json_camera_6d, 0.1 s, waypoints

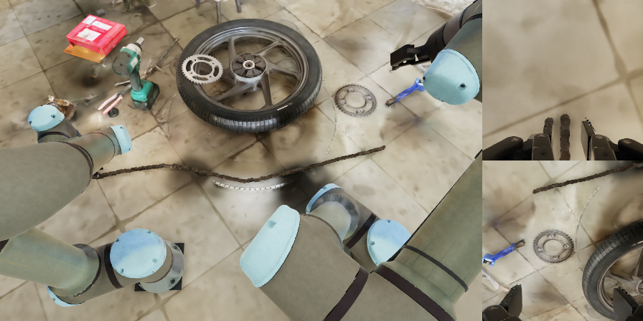R 409 -227 699, 4 -1 100, -100 3 4, 88. L -495 40 1020, 2 47 88, -18 -86 47, 30. Camera 936, -2 -48 -88
{"right": {"position": [0.409, -0.227, 0.699], "rotation": [0.032, 0.999, 0.006, -0.999, 0.032, 0.036], "gripper": 0.088}, "left": {"position": [-0.495, 0.040, 1.020], "rotation": [-0.983, 0.170, -0.073, -0.184, -0.864, 0.469], "gripper": 0.030}}

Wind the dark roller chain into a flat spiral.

{"right": {"position": [0.409, -0.227, 0.699], "rotation": [0.032, 0.999, 0.006, -0.999, 0.032, 0.036], "gripper": 0.088}, "left": {"position": [-0.495, 0.046, 1.031], "rotation": [-0.984, 0.163, -0.069, -0.177, -0.865, 0.470], "gripper": 0.030}}
